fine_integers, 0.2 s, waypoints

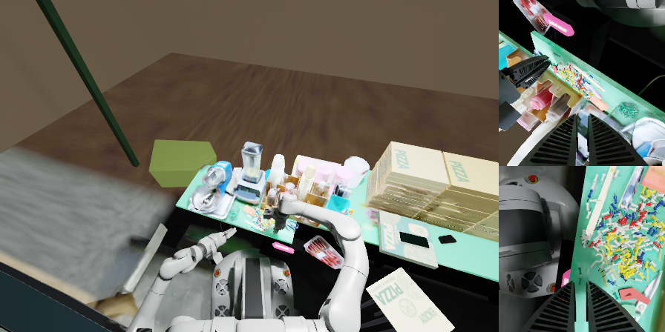R 535 -135 49, 1 7 -100, 98 -18 0, 15. L 483 115 160, 66 -54 -52, 16 78 -61, 14. Camera -47 35 1247, 68 -1 -73, -1 -100 1
53452,-13459,4919,-23732,-19844,-828,1505,48299,11473,15980,-1163,22384,-8484,1443

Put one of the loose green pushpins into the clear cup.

53527,-11833,3429,-22803,-21585,-26,1508,48317,11484,16007,-1169,22395,-8470,1488
